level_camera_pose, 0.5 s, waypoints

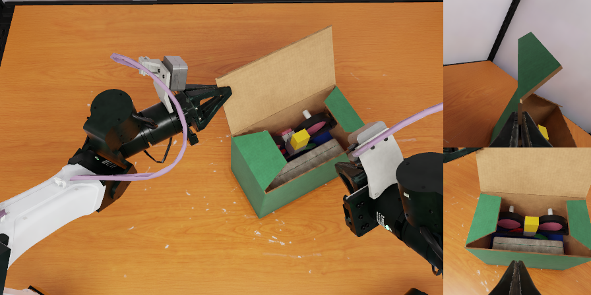R 161 577 212, -40 61 69, 86 0 51, 0. L -8 603 356, 88 0 47, 42 -46 -78, 2. Camera 850, -2 92 40, 100 2 0
R540644303460561569586500551000 L498651339588500547542454422002

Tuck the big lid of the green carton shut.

R541647298462560571588500547000 L499651339588500547541454421000
